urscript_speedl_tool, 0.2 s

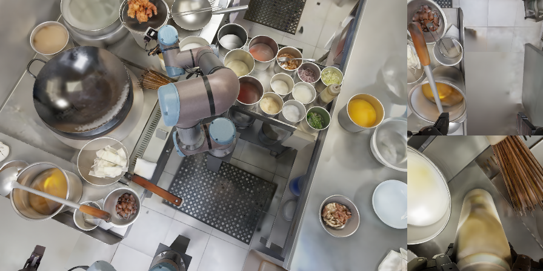R -196 1185 747, -20 91 37, -88 0 -47, 66. L -528 895 -177, -43 88 19, -38 1 -92, 88. Camera 1338, 0 97 25, 100 0 0

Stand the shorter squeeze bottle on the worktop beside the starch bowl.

speedl(in_tool([0.001, -0.002, -0.001, 0.00, 0.00, 0.00]), a=5) # right
rq_move(178) # right
speedl(in_tool([0.000, 0.000, 0.000, 0.00, 0.00, 0.00]), a=5) # left
rq_move(0) # left
